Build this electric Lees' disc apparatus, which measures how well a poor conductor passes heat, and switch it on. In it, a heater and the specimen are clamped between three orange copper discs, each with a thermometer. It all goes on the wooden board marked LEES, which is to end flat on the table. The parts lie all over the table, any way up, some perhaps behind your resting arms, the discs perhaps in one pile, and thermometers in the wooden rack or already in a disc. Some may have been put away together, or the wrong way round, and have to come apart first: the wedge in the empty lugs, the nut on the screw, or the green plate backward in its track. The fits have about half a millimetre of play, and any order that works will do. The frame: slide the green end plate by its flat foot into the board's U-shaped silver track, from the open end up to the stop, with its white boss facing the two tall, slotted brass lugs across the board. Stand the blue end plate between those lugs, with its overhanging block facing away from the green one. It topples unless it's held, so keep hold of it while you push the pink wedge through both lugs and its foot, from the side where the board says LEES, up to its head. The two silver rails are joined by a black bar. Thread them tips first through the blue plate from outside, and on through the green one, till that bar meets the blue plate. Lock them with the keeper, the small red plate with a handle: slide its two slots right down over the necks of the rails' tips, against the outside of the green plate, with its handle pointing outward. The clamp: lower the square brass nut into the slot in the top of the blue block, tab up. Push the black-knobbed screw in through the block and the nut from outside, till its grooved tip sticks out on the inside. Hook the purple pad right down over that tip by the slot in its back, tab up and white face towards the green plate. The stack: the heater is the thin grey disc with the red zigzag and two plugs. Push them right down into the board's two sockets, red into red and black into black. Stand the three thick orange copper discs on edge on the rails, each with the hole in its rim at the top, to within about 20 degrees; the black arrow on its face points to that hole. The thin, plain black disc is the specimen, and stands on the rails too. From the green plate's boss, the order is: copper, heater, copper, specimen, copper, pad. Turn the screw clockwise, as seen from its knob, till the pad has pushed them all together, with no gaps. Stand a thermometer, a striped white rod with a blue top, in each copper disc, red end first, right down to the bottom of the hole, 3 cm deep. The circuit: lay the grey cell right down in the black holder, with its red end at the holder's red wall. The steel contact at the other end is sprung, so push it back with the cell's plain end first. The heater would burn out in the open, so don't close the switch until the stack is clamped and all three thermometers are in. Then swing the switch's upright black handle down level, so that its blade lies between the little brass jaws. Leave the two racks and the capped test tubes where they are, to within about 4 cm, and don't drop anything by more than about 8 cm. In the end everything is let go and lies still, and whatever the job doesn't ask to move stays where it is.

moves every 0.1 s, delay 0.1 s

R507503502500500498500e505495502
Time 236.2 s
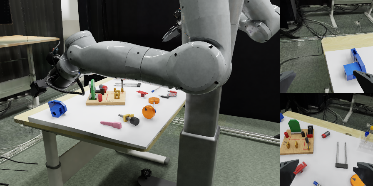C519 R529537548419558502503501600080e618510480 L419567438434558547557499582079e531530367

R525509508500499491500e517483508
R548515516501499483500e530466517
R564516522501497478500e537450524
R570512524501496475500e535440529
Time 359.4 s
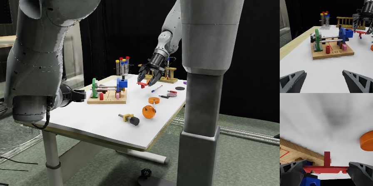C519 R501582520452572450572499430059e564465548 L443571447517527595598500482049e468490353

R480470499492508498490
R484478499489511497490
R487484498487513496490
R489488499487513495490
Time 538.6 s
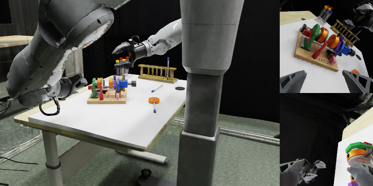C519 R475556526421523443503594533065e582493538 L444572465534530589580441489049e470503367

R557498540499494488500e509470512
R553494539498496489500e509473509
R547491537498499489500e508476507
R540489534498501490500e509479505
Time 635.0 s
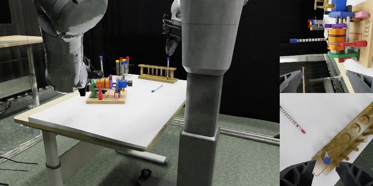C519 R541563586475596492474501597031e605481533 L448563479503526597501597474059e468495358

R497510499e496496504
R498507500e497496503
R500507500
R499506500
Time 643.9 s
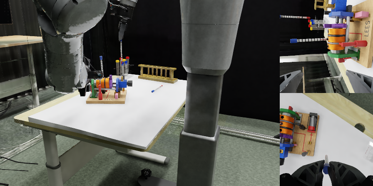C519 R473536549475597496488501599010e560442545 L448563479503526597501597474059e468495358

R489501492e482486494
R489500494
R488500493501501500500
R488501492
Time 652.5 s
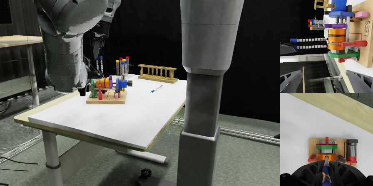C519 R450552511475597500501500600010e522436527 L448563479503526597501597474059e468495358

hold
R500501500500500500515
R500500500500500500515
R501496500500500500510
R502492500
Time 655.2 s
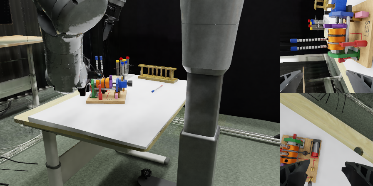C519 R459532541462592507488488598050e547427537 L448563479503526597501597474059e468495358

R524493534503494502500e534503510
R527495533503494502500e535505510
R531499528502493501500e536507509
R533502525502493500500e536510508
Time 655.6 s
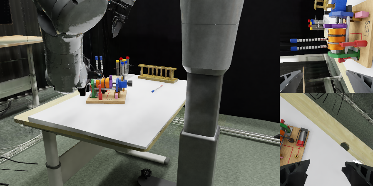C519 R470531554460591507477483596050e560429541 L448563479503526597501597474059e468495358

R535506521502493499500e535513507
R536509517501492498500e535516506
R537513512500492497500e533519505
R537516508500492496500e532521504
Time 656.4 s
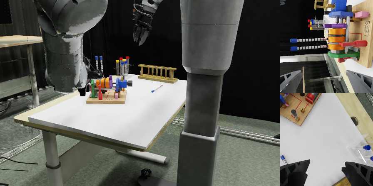C519 R500544562471596500450484585050e585445544 L448563479503526597501597474059e468495358

R527526489499490495500e520530499
R525527487499490494500e517531498
R521526484499490494500e513531497
R518525483499490495500e511531497
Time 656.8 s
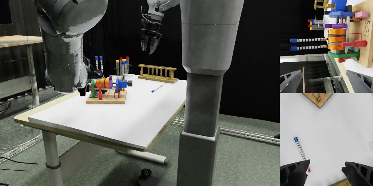C519 R511555558480598496436490576050e592457543 L448563479503526597501597474059e468495358

R515524482499490495500e509531496
R511522482500490495500e506531496
R506519482500490496500e503529496
R504517483500490496500e501527496
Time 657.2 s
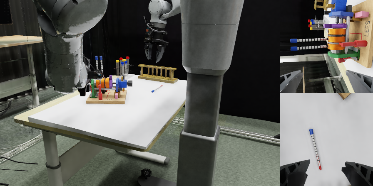C519 R518565552489599495425495565050e595469542 L448563479503526597501597474059e468495358

R502516484501491496500e499525495
R500514485501492497500e498523495
R499512487501493498500e498521495
R498510489501493498500e497518496
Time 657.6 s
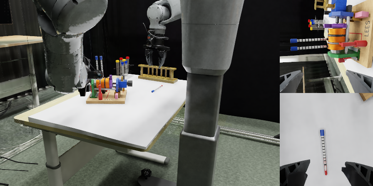C519 R519571547495600496417498556050e594478540 L448563479503526597501597474059e468495358

R497508489501494498500e496516497
R496505491501495498500e496513497
R497504493501496499500e497511497
R497503495e498507498
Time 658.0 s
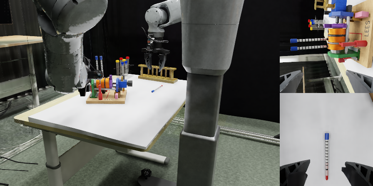C519 R518573544499600498413500549050e593484539 L448563479503526597501597474059e468495358

R498502497500499500500e498504499
Re499502500
hold
hold
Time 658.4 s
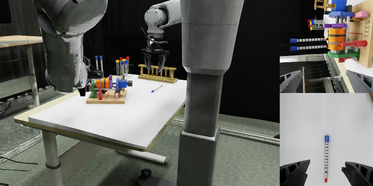C519 R518574543499600498413500549050e592487538 L448563479503526597501597474059e468495358

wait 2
R500512501e498508497
R500535500e495522492
R501542497e494526490
R501524496e496515494
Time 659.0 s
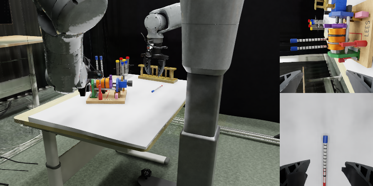C519 R518584543499600498412500548050e592490537 L448563479503526597501597474059e468495358

R499506499
hold
hold
hold
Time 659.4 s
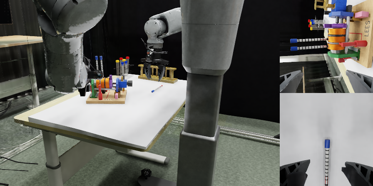C519 R518586542499600498413500549050e591493536 L448563479503526597501597474059e468495358

R500502501500500500495
R500503500500500500495
R500504500500500500490
R500504500500500500490
R500504500500500500490
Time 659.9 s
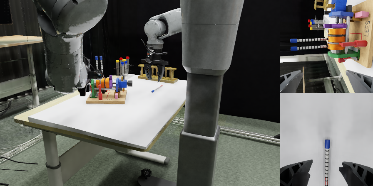C519 R518587543499600498413500549038e591494535 L448563479503526597501597474059e468495358

R499504500500500500490
R499503500501500500490
R500503500501500500491
R500504499500500500495
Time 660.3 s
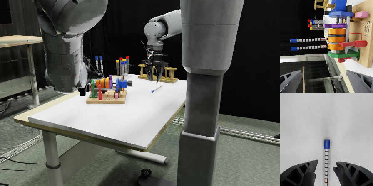C519 R518588543499600499413500549025e590494535 L448563479503526597501597474059e468495358

R500504499
R500504500
R499504500
R500504500
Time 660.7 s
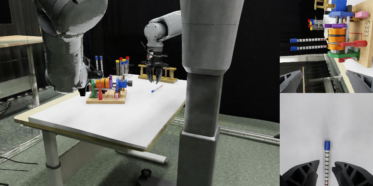C519 R518590542500600499413500549024e590495534 L448563479503526597501597474059e468495358

R500503500
R500504500
R500504500
R500504500
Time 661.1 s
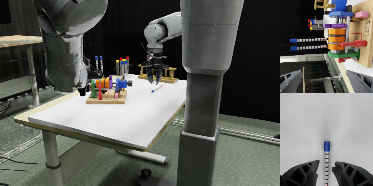C519 R518592542500600498413500549024e590496534 L448563479503526597501597474059e468495358

R500504500
R500504499
R499504500
R499504500
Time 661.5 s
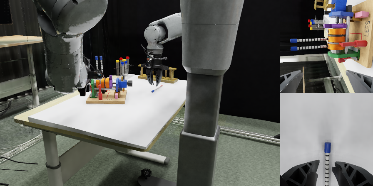C519 R518593542500600499413500549024e589497534 L448563479503526597501597474059e468495358

R500504500
R500504500
R500504500
R500504500
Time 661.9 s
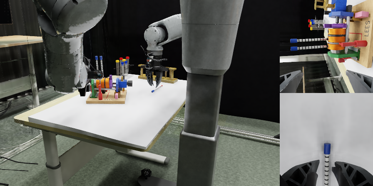C519 R518595542499600499413500549024e589498533 L448563479503526597501597474059e468495358

R500504500
R500504500
R500504500
R499504500
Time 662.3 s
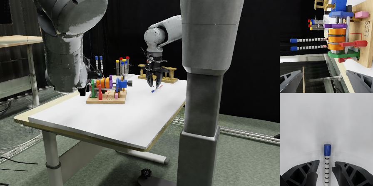C519 R518596542499600499413500549024e588499533 L448563479503526597501597474059e468495358

R499504500
R500504500
R500503500
R500503500
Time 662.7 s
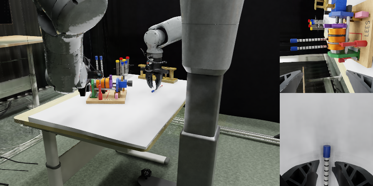C519 R518598542499600499413500549024e588500532 L448563479503526597501597474059e468495358

R500504500
R500504500
R500504500
R500503500
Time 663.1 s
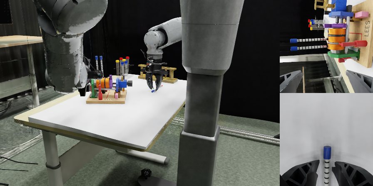C519 R518599542499600499413500549024e588500532 L448563479503526597501597474059e468495358

R500502500
R500502500
R500502500
R499503500
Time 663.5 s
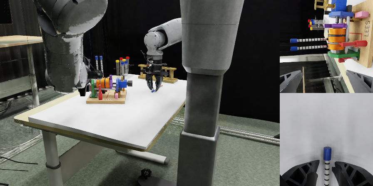C519 R518600542499600499413500549024e587501532 L448563479503526597501597474059e468495358

R499503500
R500502500
R500500500
hold
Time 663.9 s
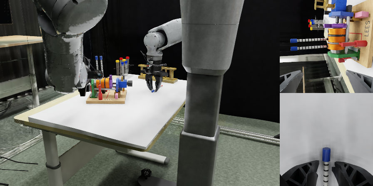C519 R518600542499600499413500549022e587501531 L448563479503526597501597474059e468495358

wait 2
R500500500500500500495
R500500500500500500495
R500500500500500500490
R500500500500500500490
R500500500500500500492
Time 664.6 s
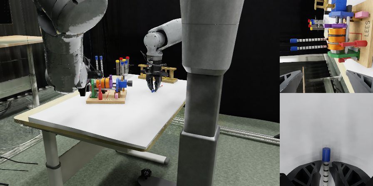C519 R518600542499600499413500549011e587501531 L448563479503526597501597474059e468495358

R500500500500500500495
R500500500500500500495
R500500500500500500495
hold
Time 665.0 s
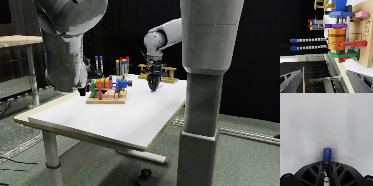C519 R518600542499600499413500549006e587501532 L448563479503526597501597474059e468495358

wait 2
R500496500500500500505
R500493500
R500488500
R500485500
R500479501
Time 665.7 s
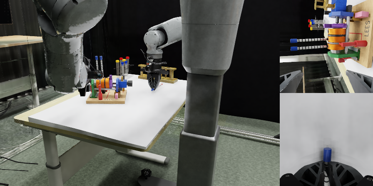C519 R518596542499600498413500549006e588498533 L448563479503526597501597474059e468495358

R500476501
R500484501
R500494500
hold
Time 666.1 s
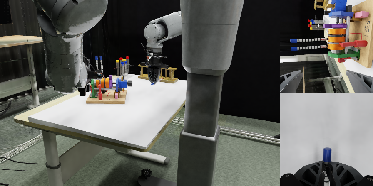C519 R518591542499600499413500548006e590495534 L448563479503526597501597474059e468495358

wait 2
R496496498496504506500
R492493496492507512500
R492491498492509513500
R492490496492509513500
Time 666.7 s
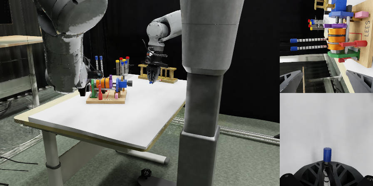C519 R514588541485598490418493556006e594493534 L448563479503526597501597474059e468495358

R488487493491508513500
R487485492491508513500
R484482492492509514500
R484481491492509513500
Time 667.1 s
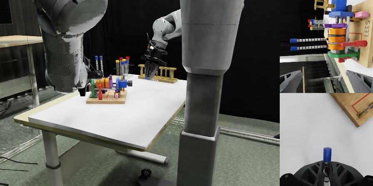C519 R507580537462590480429485569006e601492531 L448563479503526597501597474059e468495358

R482481489491509513500
R480479489491509514500
R478478488491509514500
R477477488491509514500
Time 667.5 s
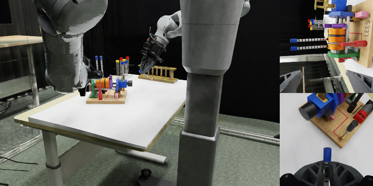C519 R499573533445580476440482578006e605494527 L448563479503526597501597474059e468495358

R476476487490509515500
R476475487491509515500
R476476487491509514500
R475475487491509514500
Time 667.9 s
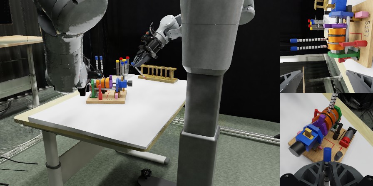C519 R488562527425561475456483588006e608501518 L448563479503526597501597474059e468495358

R474476487491509515500
R474475487491509515500
R475477487490509514500
R475477487490508515500
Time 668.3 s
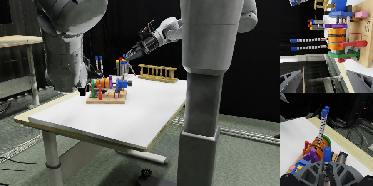C519 R478552522411541478471487595006e608509509 L448563479503526597501597474059e468495358

R476479487491508515500
R477481488491509514500
R478483488490509514500
R479484488490509515500
